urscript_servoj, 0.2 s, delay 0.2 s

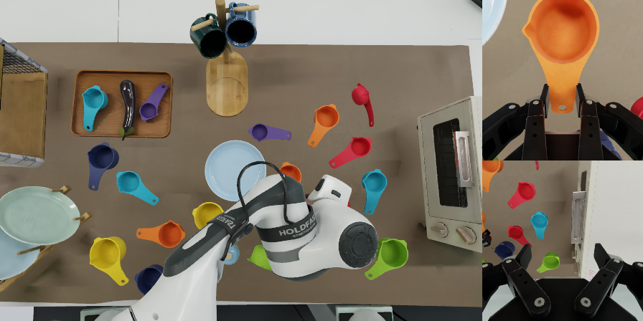R joints 3 -2 -12 -97 -2 92 -6, 532 -490 324, -6 -1 -100, -2 -100 1, 88. L joints -43 37 -23 -86 28 121 -87, 429 -165 39, 15 5 -99, 27 -96 -1, 33. Camera 461 -5 753, 11 0 -99, 0 -100 0
servoj([0.0543, -0.0311, -0.2076, -1.6855, -0.0339, 1.6036, -0.1100]) # right
rq_move(0) # right
servoj([-0.7442, 0.6461, -0.3989, -1.4947, 0.4855, 2.1146, -1.5192]) # left
rq_move(158) # left

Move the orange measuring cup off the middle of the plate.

servoj([-0.7398, 0.6357, -0.4011, -1.5096, 0.4839, 2.1206, -1.5164]) # left
rq_move(255) # left
